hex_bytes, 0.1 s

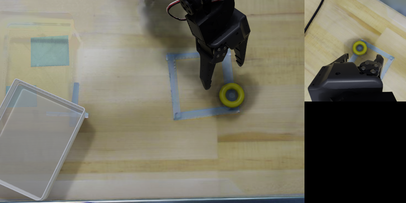R 112 743 192, 34 85 -40, -78 2 -62, 54. Camera 810, -1 98 19, 100 1 0

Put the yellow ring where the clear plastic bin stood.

8037FF8117FF7F580088A
